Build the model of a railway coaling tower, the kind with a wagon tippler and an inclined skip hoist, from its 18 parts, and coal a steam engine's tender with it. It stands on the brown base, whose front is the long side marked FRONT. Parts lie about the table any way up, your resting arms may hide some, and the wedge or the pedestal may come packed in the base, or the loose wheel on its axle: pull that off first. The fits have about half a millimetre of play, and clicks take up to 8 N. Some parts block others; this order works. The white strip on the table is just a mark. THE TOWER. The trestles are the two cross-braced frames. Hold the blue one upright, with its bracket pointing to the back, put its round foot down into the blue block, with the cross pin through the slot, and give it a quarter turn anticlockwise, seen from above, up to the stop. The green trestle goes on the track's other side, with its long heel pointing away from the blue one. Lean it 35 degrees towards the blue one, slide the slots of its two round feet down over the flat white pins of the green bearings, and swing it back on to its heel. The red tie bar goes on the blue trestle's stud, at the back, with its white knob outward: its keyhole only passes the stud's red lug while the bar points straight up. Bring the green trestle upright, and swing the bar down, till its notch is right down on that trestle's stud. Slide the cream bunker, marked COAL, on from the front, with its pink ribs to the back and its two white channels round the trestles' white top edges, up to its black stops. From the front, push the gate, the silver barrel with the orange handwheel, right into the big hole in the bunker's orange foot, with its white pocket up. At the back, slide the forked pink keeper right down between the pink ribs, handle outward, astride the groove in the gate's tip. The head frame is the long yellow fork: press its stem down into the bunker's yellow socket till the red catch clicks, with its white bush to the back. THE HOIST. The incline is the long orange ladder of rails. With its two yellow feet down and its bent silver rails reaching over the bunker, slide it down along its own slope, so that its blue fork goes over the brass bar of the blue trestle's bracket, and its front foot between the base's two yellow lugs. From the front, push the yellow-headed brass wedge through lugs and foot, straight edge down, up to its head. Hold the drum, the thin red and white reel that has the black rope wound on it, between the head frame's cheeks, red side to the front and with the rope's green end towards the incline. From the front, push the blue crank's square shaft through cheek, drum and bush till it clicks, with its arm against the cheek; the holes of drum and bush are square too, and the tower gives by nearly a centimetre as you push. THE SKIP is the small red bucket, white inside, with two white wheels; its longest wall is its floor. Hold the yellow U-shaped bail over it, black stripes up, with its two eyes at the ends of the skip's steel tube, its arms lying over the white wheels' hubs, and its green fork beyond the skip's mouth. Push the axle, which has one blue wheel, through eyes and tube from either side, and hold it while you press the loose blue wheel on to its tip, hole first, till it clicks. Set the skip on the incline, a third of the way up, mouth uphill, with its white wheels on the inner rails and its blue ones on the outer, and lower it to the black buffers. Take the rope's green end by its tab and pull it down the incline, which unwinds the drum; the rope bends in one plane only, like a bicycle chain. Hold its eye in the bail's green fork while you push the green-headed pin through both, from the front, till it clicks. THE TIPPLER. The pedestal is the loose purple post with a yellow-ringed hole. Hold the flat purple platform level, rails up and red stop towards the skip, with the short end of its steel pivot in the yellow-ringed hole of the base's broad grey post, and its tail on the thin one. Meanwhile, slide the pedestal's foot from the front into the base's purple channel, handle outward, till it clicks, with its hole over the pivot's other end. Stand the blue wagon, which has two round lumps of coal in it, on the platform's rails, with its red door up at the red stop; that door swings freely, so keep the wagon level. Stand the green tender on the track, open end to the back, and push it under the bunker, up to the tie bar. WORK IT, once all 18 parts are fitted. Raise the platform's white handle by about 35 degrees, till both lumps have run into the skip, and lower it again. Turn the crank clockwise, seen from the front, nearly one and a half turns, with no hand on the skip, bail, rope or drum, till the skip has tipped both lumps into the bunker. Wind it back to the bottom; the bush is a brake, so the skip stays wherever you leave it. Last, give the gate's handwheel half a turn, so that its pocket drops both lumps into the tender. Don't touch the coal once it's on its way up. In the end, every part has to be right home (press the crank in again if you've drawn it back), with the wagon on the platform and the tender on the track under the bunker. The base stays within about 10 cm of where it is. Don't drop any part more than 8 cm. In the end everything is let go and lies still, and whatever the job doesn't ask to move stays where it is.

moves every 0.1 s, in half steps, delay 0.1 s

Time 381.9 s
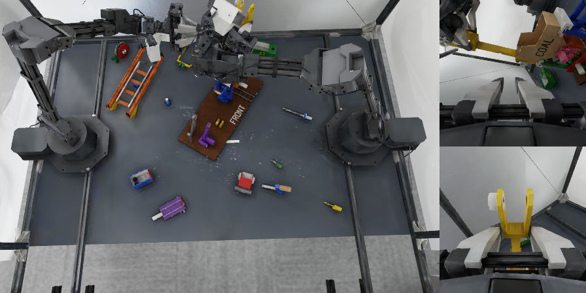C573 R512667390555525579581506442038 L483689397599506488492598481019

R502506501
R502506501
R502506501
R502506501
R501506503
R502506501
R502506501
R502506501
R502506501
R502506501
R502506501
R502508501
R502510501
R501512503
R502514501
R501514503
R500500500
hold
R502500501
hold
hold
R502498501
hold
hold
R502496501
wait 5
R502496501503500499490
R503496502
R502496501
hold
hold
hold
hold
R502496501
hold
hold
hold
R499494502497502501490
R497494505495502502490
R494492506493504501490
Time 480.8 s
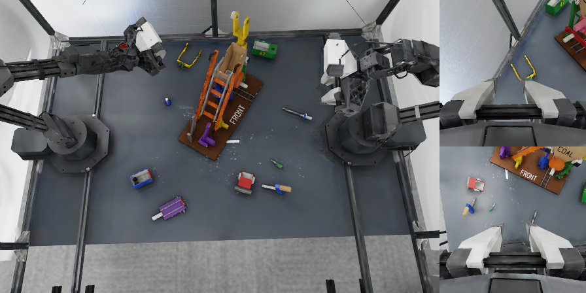C573 R557671334450587504507499600035 L445702397548557566555539426039

L439512523489490491500
L426512530488486489500
L443512523491490492500
L444514514491490492500
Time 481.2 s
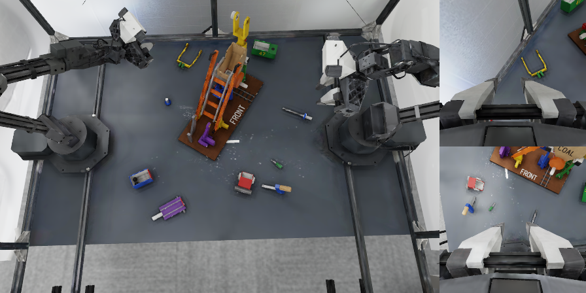C573 R556671334450587504507499600035 L436701401548557567561533428039

L437514511489490491500
L423512514488488489500
L440514512489488491500
L442518502489490491500
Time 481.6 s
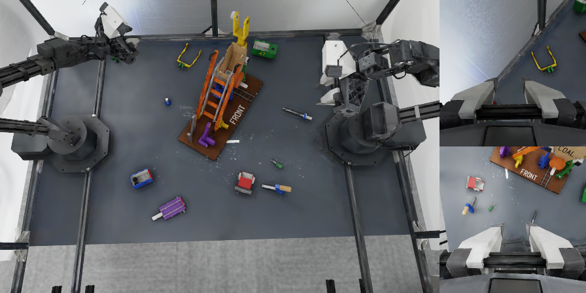C573 R556671333450587504507499600035 L423701405546557568568526432039

L437518494487490490500
L420518496484486487500
L441518499487488490500
L444522489486488488500
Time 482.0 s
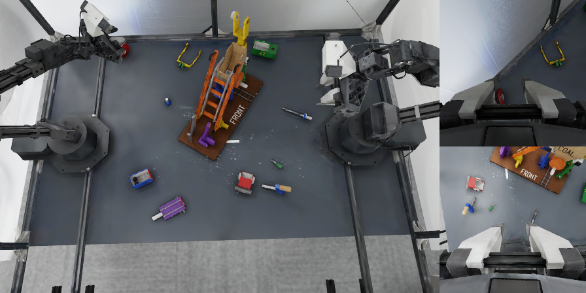C573 R556671333450587504507499600035 L413702405546557568573520435039

L443528479484488484500
L429530479485486482500
L436544476484486480500
L444558473484488475500
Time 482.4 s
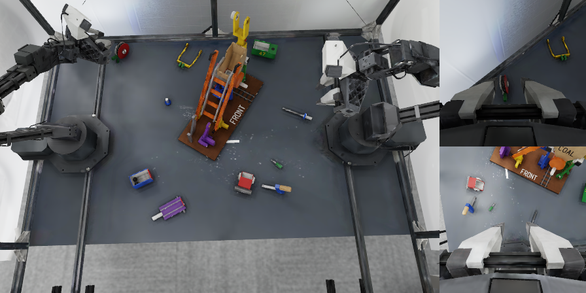C573 R556671333450587504507499600035 L400705402545558568579509439039

L467550477487492479500
L482550488491492483500
L495558493493496487500
L497568494494494490500
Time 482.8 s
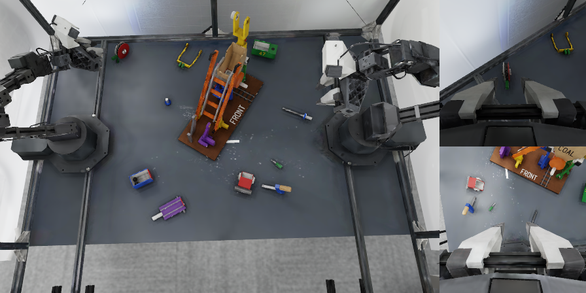C573 R556671333450587504507499600035 L395713399548556567580502441039

L491570495495490493500
L496550495495492493500
L495546497494490494500
L495546497492492498500
